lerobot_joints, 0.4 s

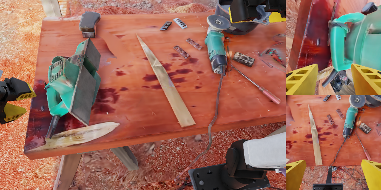R joints -13 76 98 -82 -7 -11, 275 -357 313, 50 0 -87, -1 -100 0, 93. L joints 1 78 37 -26 42 -34, 268 206 81, 30 -67 -68, 31 -61 73, 53. Camera -81 2 556, 56 -19 -80, -19 -98 10
{"right_j1.pos": -13.5, "right_j2.pos": 76.0, "right_j3.pos": 97.6, "right_j4.pos": -82.4, "right_j5.pos": -6.6, "right_j6.pos": -11.2, "right_grip.pos": 100, "left_j1.pos": 1.3, "left_j2.pos": 78.1, "left_j3.pos": 36.8, "left_j4.pos": -25.7, "left_j5.pos": 42.3, "left_j6.pos": -33.5, "left_grip.pos": 57}

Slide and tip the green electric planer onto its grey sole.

{"right_j1.pos": -13.5, "right_j2.pos": 76.0, "right_j3.pos": 97.6, "right_j4.pos": -82.4, "right_j5.pos": -6.6, "right_j6.pos": -11.2, "right_grip.pos": 100, "left_j1.pos": -1.6, "left_j2.pos": 80.4, "left_j3.pos": 35.0, "left_j4.pos": -18.6, "left_j5.pos": 44.3, "left_j6.pos": -38.1, "left_grip.pos": 56}
